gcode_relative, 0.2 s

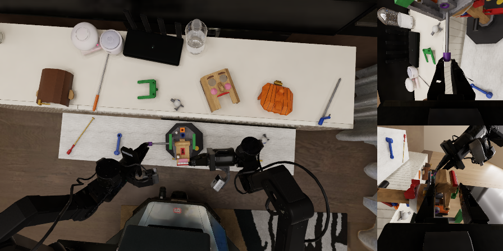R 309 -47 132, -13 99 1, -13 -3 99, 36. L 344 103 122, 67 -42 -62, -70 -7 -71, 12. Camera 384 -34 870, 5 1 -100, 8 -100 -1

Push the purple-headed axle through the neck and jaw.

T1 G91 G1 X-2.3 Y-0.4 Z0.6 A0.1 B-0.2 C0.0 S0.0
T2 G91 G1 X0.0 Y0.0 Z0.0 A0.0 B0.0 C0.0 S0.0
